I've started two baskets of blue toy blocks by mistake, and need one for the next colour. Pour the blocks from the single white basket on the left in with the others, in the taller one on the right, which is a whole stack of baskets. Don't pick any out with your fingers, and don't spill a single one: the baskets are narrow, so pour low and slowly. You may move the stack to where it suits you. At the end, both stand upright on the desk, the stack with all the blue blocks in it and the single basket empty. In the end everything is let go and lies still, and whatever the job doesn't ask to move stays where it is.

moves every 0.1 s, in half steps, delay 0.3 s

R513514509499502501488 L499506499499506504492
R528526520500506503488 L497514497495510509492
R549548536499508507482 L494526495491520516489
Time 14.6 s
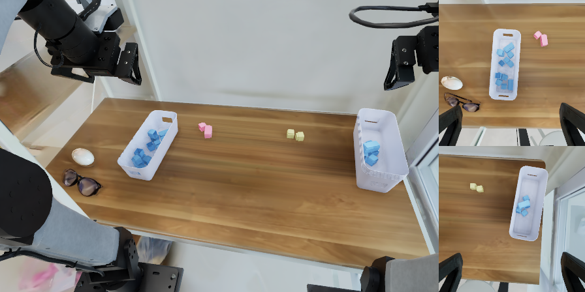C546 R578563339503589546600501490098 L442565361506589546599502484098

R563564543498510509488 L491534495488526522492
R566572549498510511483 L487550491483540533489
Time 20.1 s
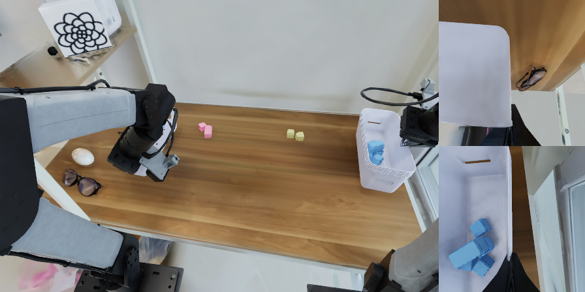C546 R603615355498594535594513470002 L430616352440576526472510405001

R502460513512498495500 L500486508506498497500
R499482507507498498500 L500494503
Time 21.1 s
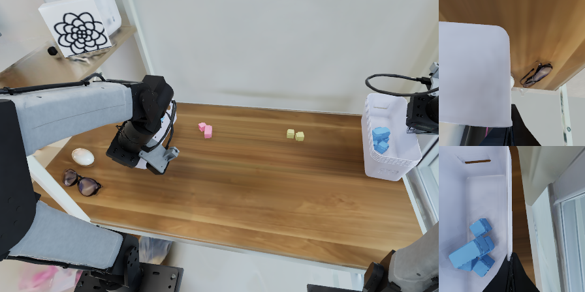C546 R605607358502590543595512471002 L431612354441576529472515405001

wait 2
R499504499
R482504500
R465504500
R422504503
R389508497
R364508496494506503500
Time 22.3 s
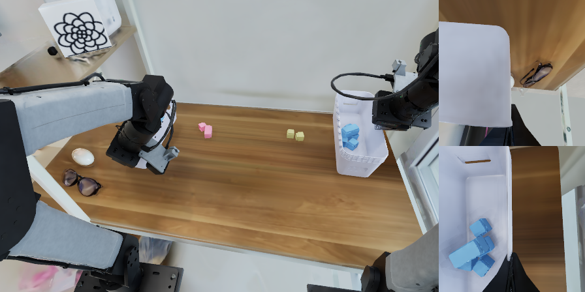C546 R584606361498589545597512479002 L431612354441576529473515405001

R371516497494524497500
R374514499496524496500
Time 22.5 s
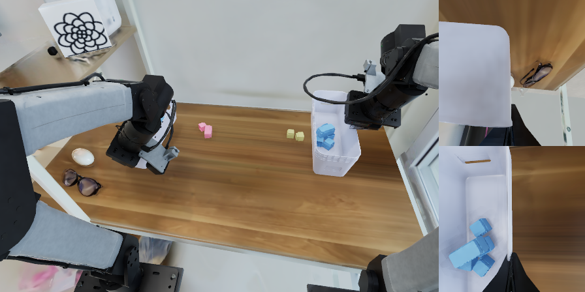C546 R569606362496589545598513482002 L431612354441576529473515405001

R376514506497524494500
R378516516498524493500
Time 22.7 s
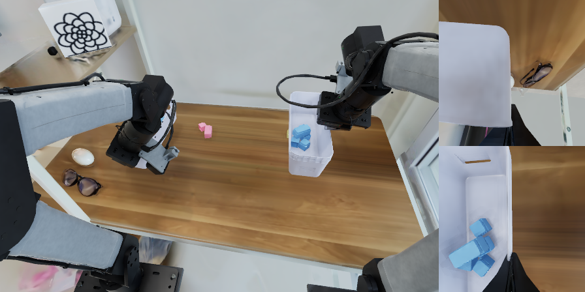C546 R555606362494590544598514483002 L431612354441576529473515405001

R381514519501524493500
R423536517501524493500
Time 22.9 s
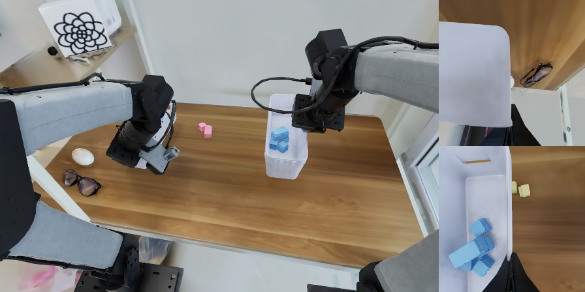C546 R541606361494590543598515484002 L431612354441576529473515405001

R464558516502524491500
R502566515501524490500
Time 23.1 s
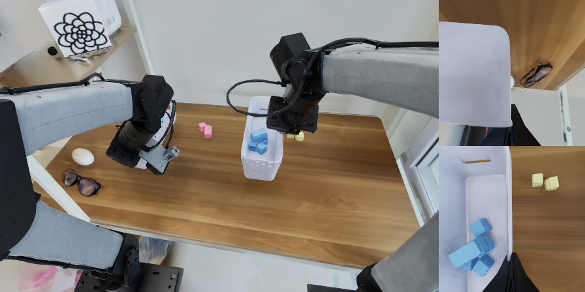C546 R528607362493590542597515483002 L431612354441576529473515405001

R522572509499520486500
R527574494495514485500
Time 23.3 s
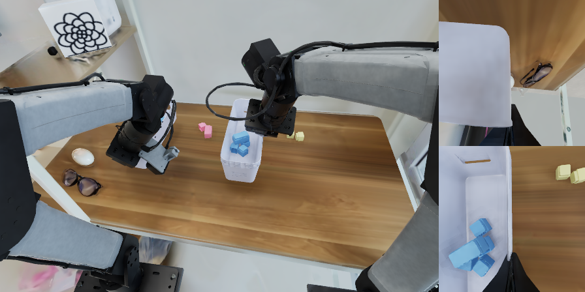C546 R520609362493591542597516483002 L431612354441576529473515405001

R525570490495512485500
R524552492496510486500
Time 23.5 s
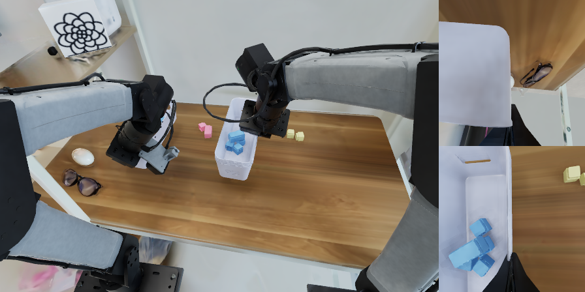C546 R517612365493589545596518479002 L431612354441576529473515405001

R522538493496510486500
R522532493496510486540
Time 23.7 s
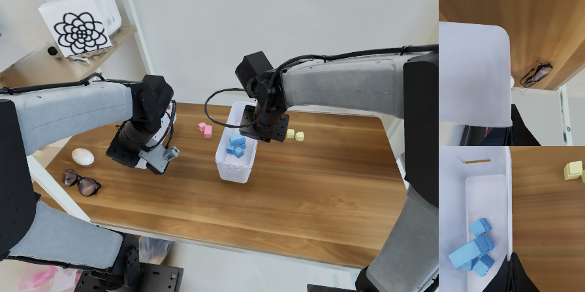C546 R518616365494589544596518478002 L431612354441576529473515405001

R521532495496510486540
R522532493496510486523
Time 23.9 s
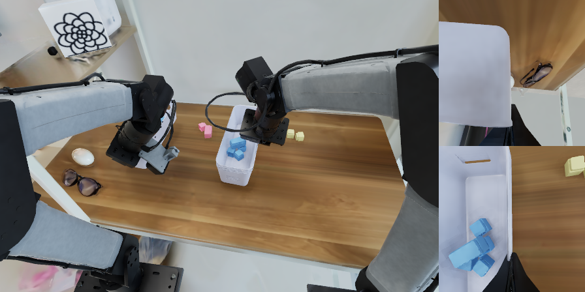C546 R518617365494590544596517477002 L431612354441576529473515405001

R524532492495508485500
R522532490494506486500
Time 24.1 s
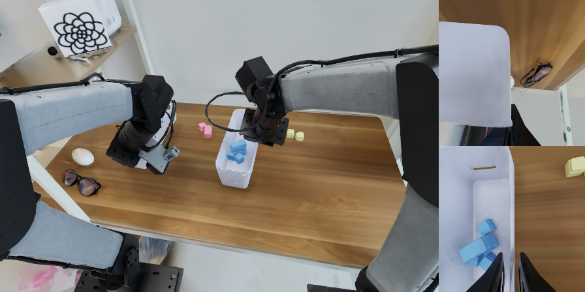C546 R518617365494589545596518477029 L431612354441576529473515405001

R518530489494504489500
R512524489494504492500
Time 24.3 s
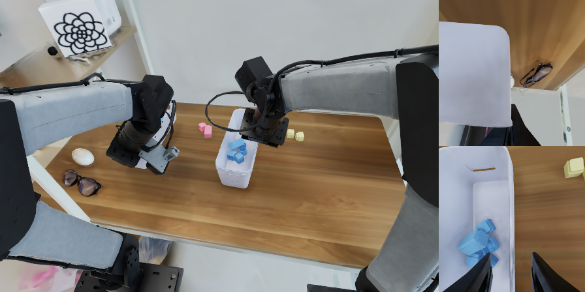C546 R518617365495589545596518476040 L431612354441576529473515405001

R510492492 L517494499500500494500
R507464495 L532488497497500489500
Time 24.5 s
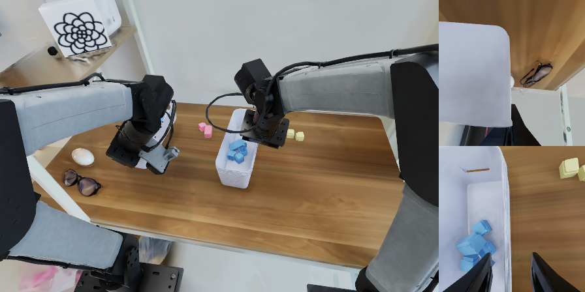C546 R519619365498589545596515474040 L431612354441576529473515405001

R503430503 L561478498496500478500
R498396517509498505500 L585476498496500469500
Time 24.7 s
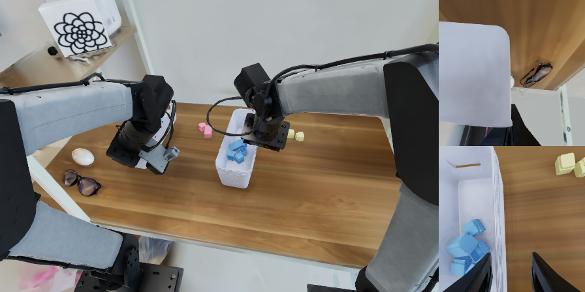C546 R520621364501590543596512473040 L431612354441576528473514405001

R525378514513496506500 L600476499495500463500
R554368509516494506500 L603478496492498461500
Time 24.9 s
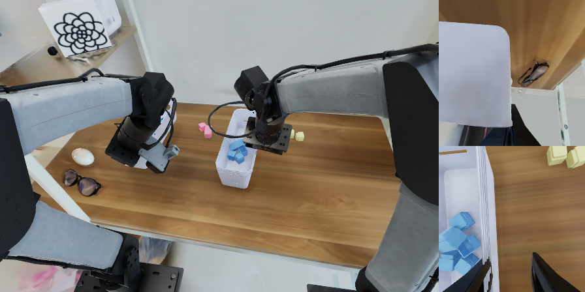C546 R522621361504592539596507472040 L433610353443578526473513404001

R595380496514488502500 L605480495491498459500
R618398491513482501500 L605480495491498459500
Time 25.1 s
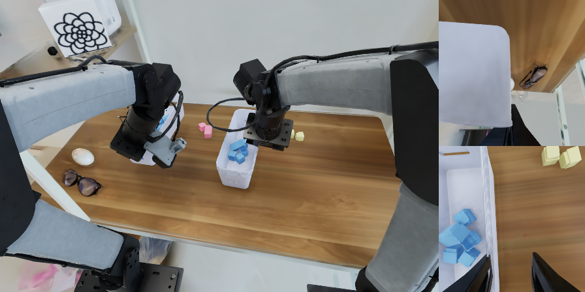C546 R522617360505593536596505472040 L439607353449582526473513405001

R628418481510476498500 L606480490489498458500
R629438468504472496500 L607480489488498460500
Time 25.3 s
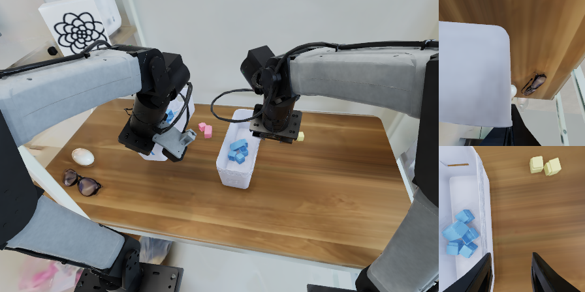C546 R528609359506592538596505472040 L446603353457587524474514404001

R621452461500470494500 L608480487487498458500
R614454463500468494500 L608480487485498460500
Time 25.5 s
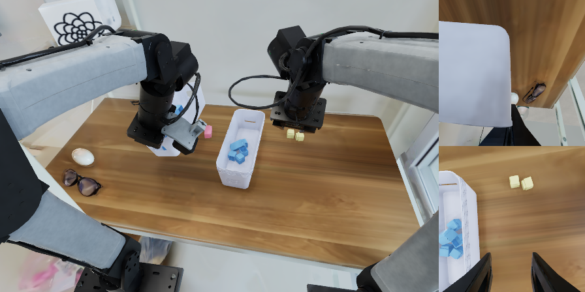C546 R539602359507591541596505472040 L454600352465591523475515404001

R586460470501468496500 L594484485485500465500
R560462478503470497500 L581490484487500470500
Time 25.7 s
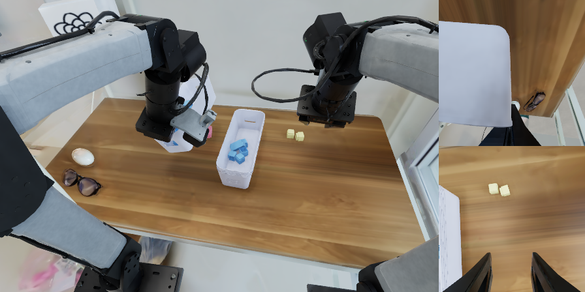C546 R552597357508591541596503474040 L461597352474594522477516404001

R523468489504474501500 L553498486489500479500
R504468498509480502500 L535506488489500488500
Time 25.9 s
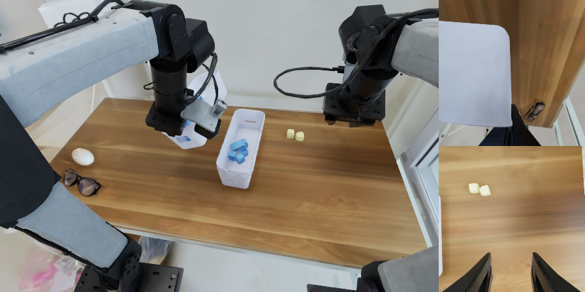C546 R563595354510592539597500476040 L469595352483596520478516404001

R495466506512486505500 L521510492491502495500
R496466504512490505500 L517510493493502496500
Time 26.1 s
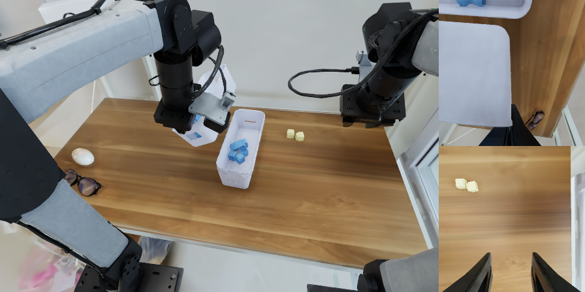C546 R568595352510592537598497481040 L474593352490598519480516403001

R496466504512492505500 L515508492494504497500
R496466504512494505500 L514508494494504497500
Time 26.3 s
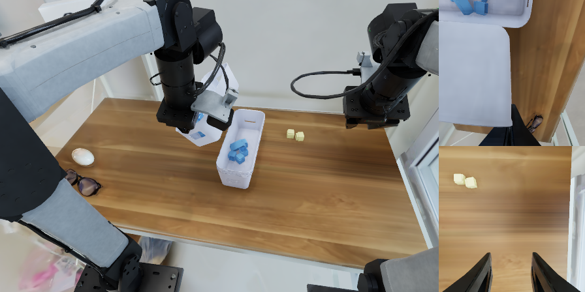C546 R569595351509593536599497485040 L475593351492598517481515403001

R496468504510494504500 L511506494
R497478506507496504500 L506504497
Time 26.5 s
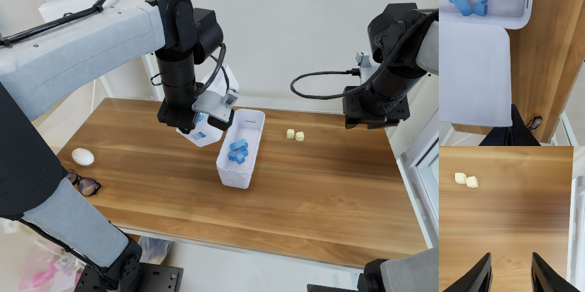C546 R569595351508593537599497486040 L476593351492598517481515403001

R499490504 L504502498
hold
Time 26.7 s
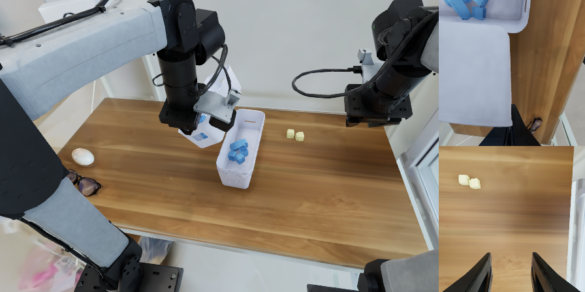C546 R568593351507592539599498487040 L477594351493599515480514403001

hold
hold
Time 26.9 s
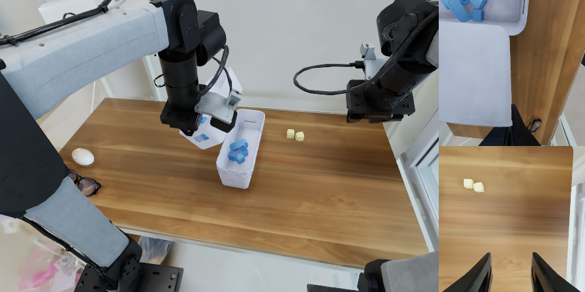C546 R568591352505591541599500488040 L477594350493599514480513403001

hold
L518500495501500499500
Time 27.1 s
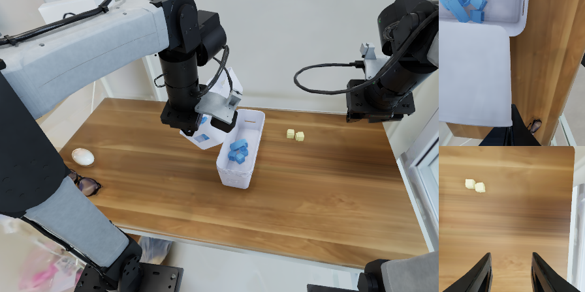C546 R568591352504591541599500489040 L478594350494599514480513403001

L538502488500500497500
L571502478498498493500
L592502473497496489500
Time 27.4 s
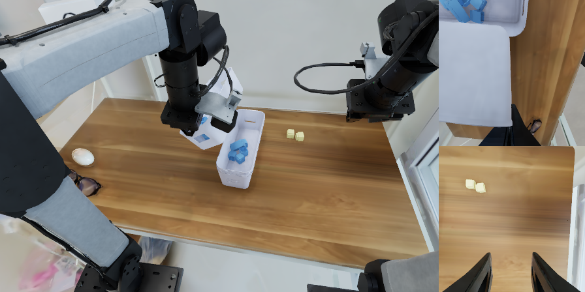C546 R568591352504591541599500489040 L478594350494599514480513403001

L607502468495492488500
L609502466495490488500
